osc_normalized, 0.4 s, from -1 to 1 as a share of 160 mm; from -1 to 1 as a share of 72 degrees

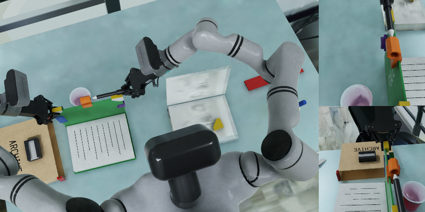R 365 42 230, 5 70 -71, 100 -8 -1, 15. L 380 272 199, 0 -58 -82, -99 9 -7, 13. Camera -68 83 1194, 34 -12 -93, -32 -95 0

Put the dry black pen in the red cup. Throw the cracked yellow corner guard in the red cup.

[0.027, 0.017, 0.002, 0.003, -0.048, 0.043, 1.00, -0.032, 0.001, 0.001, -0.001, -0.033, 0.001, 1.00]
